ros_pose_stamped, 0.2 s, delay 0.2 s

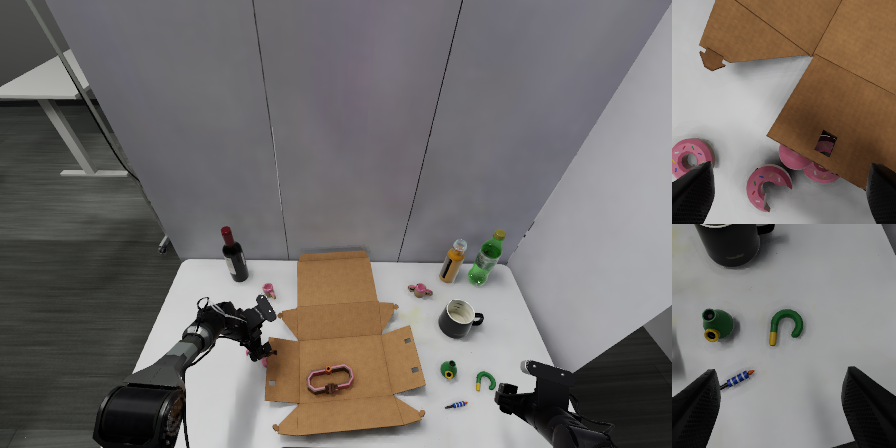R 192 -354 217, 60 -12 -79, -24 -97 -4, 66. L 348 242 101, 23 -24 -94, -82 -57 -6, 86. Camera -46 32 945, 71 2 -71, 3 -100 1
right_pose: {position: {x: 0.1916, y: -0.3543, z: 0.2166}, orientation: {x: 0.938, y: -0.120, z: 0.324, w: 0.022}}
right_gripper: {position: 0.0660}
left_pose: {position: {x: 0.3480, y: 0.2416, z: 0.1013}, orientation: {x: 0.872, y: -0.458, z: 0.163, w: 0.054}}
left_gripper: {position: 0.0856}

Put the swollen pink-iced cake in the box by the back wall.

right_pose: {position: {x: 0.1916, y: -0.3542, z: 0.2166}, orientation: {x: 0.938, y: -0.120, z: 0.324, w: 0.021}}
right_gripper: {position: 0.0654}
left_pose: {position: {x: 0.3376, y: 0.2596, z: 0.0750}, orientation: {x: 0.798, y: -0.577, z: 0.150, w: 0.092}}
left_gripper: {position: 0.0865}
